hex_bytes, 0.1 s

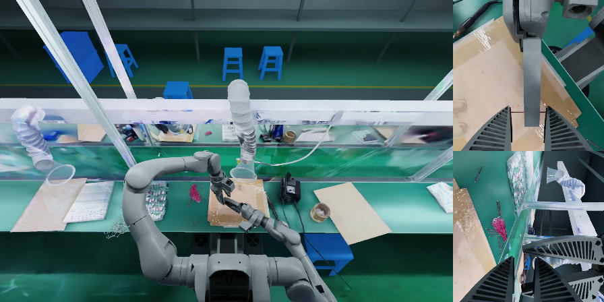R 1 1079 510, -81 17 56, -14 -99 10, 30. L -1 1069 517, 21 97 -14, -57 1 -82, 50. Camera 1214, 0 77 64, 100 0 0

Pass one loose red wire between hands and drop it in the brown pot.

7FC7FC800800800800C06800800800800800800A2C
